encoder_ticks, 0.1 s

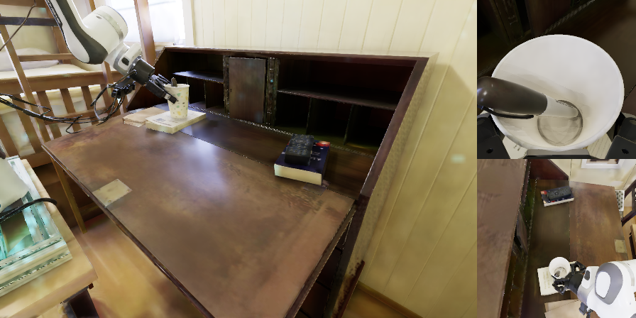R joints -21 14 42 -138 -93 127 140, 544 65 86, 56 -54 -63, -69 -72 0, 78. Camera 72 -672 284, 65 60 -47, 68 -73 0
1809,2209,2525,472,987,3495,3643,78

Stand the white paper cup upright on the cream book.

1827,2235,2525,478,974,3464,3664,79
